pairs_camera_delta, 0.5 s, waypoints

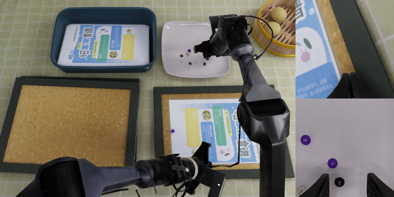R 217 -154 983, -4 16 99, 99 -11 6, 35. L 176 199 833, 55 17 82, -32 95 2, 0. Camera 866, 0 -41 -91

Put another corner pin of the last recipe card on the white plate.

R: position x=+69 y=+25 z=-65 rotation rx=+0.5 ry=+3.2 rz=+6.6 grip=-1 | L: position x=-4 y=+4 z=+6 rotation rx=-0.5 ry=-1.5 rz=+0.6 grip=+1
